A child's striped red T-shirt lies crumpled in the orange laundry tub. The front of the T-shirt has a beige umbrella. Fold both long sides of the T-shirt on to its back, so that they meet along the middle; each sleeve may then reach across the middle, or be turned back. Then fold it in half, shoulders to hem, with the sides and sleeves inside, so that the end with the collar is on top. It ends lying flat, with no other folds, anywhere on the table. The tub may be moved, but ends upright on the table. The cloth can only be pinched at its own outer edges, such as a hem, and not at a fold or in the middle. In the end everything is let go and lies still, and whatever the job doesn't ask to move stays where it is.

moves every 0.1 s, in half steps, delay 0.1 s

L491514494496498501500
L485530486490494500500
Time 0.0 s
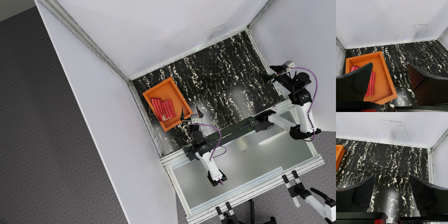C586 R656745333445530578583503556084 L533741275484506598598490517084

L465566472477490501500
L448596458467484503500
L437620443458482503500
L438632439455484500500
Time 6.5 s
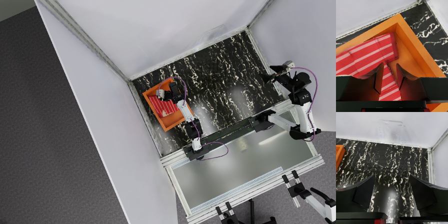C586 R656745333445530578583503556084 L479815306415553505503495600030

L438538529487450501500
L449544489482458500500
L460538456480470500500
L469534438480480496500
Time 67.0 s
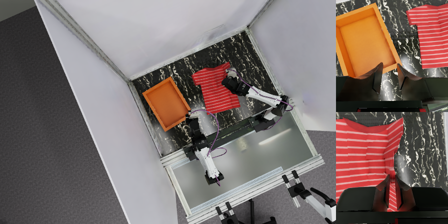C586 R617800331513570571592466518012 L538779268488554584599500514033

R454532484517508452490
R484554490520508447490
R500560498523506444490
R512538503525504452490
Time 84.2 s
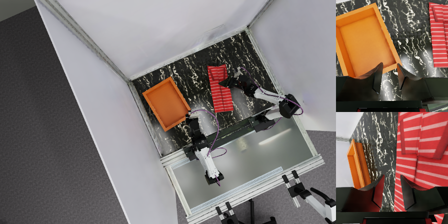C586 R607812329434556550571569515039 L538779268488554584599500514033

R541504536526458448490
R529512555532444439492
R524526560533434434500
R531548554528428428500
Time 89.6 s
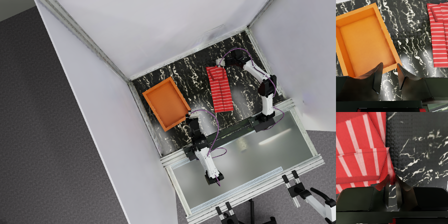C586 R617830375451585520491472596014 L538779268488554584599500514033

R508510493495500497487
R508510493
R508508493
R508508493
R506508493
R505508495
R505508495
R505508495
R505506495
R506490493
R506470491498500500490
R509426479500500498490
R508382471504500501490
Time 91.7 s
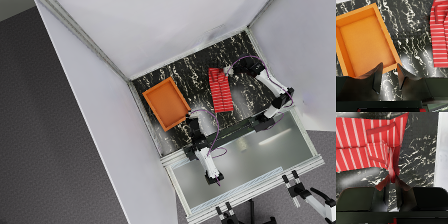C586 R622796345454586523486468594013 L538779268488554584599500514033

R519400367540504515490
R514410370543504520490
R511432375544506522490
R511452377546508522490
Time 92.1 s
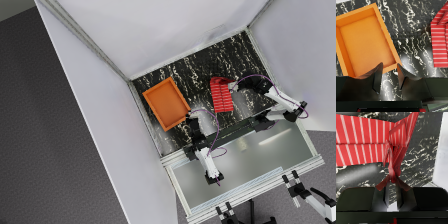C586 R626791322454584529482459589013 L538779268488554584599500514033

R509476385546510524490
R510494392545514526490
R507510405545516528490
R504520417546518533490
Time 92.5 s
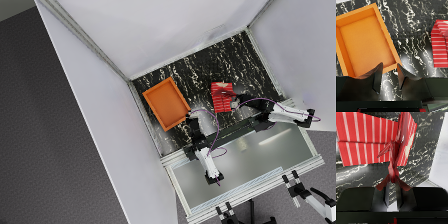C586 R630798294452578540475445580013 L538779268488554584599500514033

R498528434544520534490
R495532448541522538490
R487530464538522541490
R481532473536522543490
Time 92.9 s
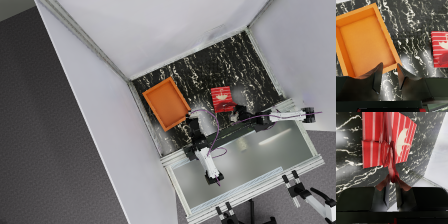C586 R634812280451570552473431567013 L538779268488554584599500514033

R479518485529520543490
R473500492524518542490
R469474501513516542490
R468460505508514539490
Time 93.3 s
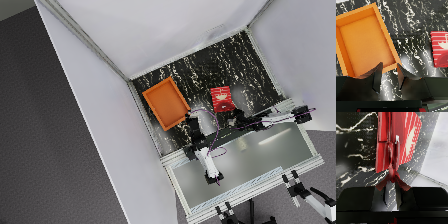C586 R635821276450562561477423559013 L538779268488554584599500514033

R472458508505512534490
R478460507504510528490
R480464506505508526490
R482464506505506524490
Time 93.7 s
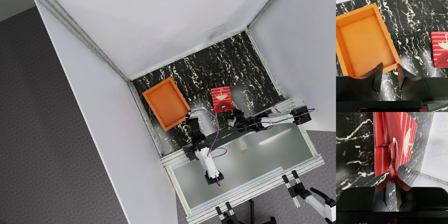C586 R633820277448557563484421559013 L538779268488554584599500514033

R485468505504506519490
R489474504503504515490
R494484501500502508490
R494490499
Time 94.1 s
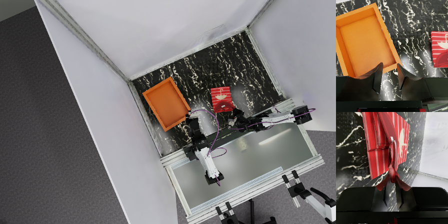C586 R631817278445551566493418557013 L538779268488554584599500514033

R497496497
hold
hold
hold
hold
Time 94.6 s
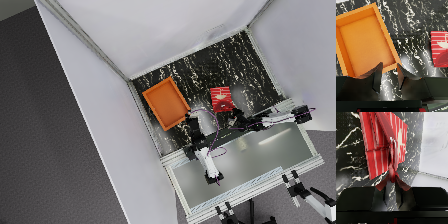C586 R631816278445551566493418557013 L538779268488554584599500514033

hold
hold
hold
hold
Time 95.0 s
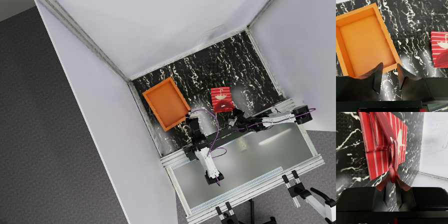C586 R631816277444551566494419558012 L538779268488554584599500514033

R502504500
R502504498
hold
hold
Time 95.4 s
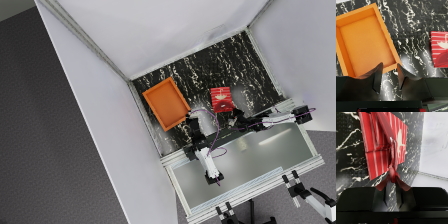C586 R631816277445551566493418558012 L538779268488554584599500514033

hold
hold
hold
hold
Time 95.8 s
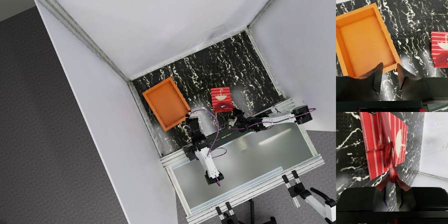C586 R631816277445551566493419558012 L538779268488554584599500514033

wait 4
R516504503
R532508505
R531510507
R527512506
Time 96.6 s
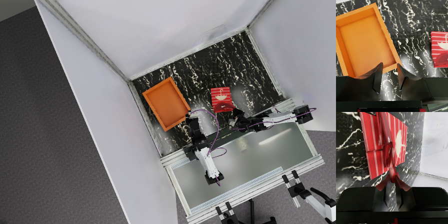C586 R632815277443551564494419559012 L538779268488554584599500514033

R519514508503502495528
R515514507503502495528
R515514507503500495526
R515512507503500495500
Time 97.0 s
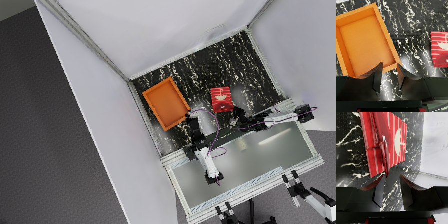C586 R633816277443551564494419559039 L538779268488554584599500514033

R511510505
R505504503
hold
R510492492
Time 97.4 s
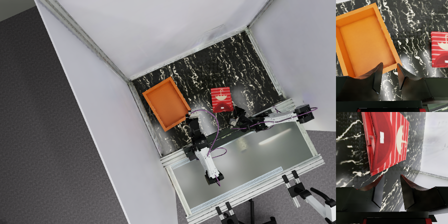C586 R635817278444552565493419558039 L538779268488554584599500514033

R516484483
R530462474494506501500
R541440472487512501500
R536414496468526505500
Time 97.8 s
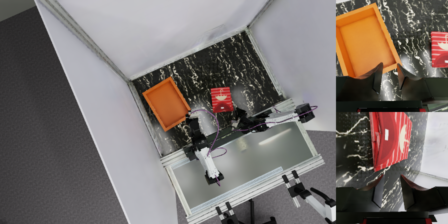C586 R637816274444554563490420560039 L538779268488554584599500514033

R535404520454536504500
R533406546438542505500
R532414558429542507500
R527426561425536516500
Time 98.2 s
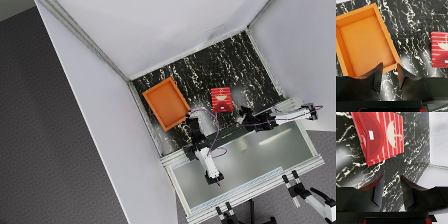C586 R640798280451564559513438577039 L538779268488554584599500514033

R522436560427530527500
R514442569434524541500
R502442574443518555500
R490438582459508567500
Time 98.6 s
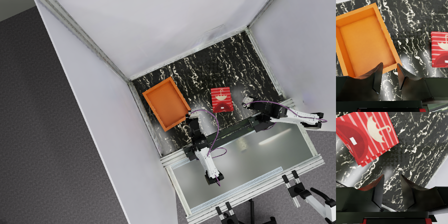C586 R647791295455574550545470584039 L538779268488554584599500514033

R476426589475500578500
R461422575492490574500
R454422561504482564500
R452438530511476545500
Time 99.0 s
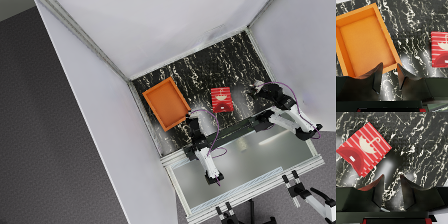C586 R650785309441565549562496579039 L538779268488554584599500514033

R458454513510476529500
R470468506510482519500
R478476505508486512500
R484480509508490510500
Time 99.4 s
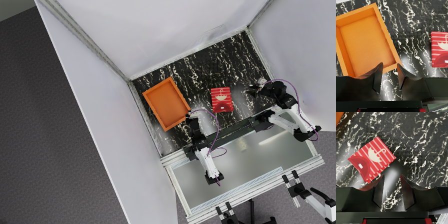C586 R646782309432558545556501583039 L538779268488554584599500514033

R486482509508492508500
R490484508507494506500
R493490505505496503500
R497494503
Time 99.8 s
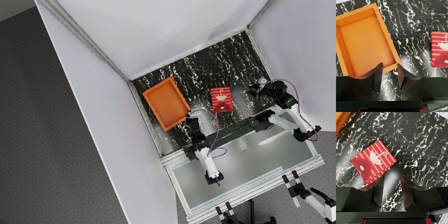C586 R645780310429555544553501585039 L538779268488554584599500514033

R500496502
hold
hold
hold
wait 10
